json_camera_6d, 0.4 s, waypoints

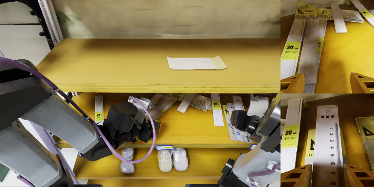R 388 87 626, 18 -14 97, 97 18 -15, 34. L 35 97 594, 59 -15 79, 79 27 -55, 51. Camera 526, -1 -76 -65
{"right": {"position": [0.388, 0.087, 0.626], "rotation": [0.151, -0.974, -0.168, 0.972, 0.177, -0.153], "gripper": 0.034}, "left": {"position": [0.035, 0.097, 0.594], "rotation": [0.132, -0.951, -0.279, 0.793, 0.270, -0.546], "gripper": 0.051}}

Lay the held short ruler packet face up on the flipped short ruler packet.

{"right": {"position": [0.386, 0.091, 0.634], "rotation": [0.110, -0.984, -0.140, 0.981, 0.130, -0.141], "gripper": 0.024}, "left": {"position": [0.020, 0.101, 0.634], "rotation": [0.303, -0.919, -0.255, 0.805, 0.389, -0.448], "gripper": 0.050}}
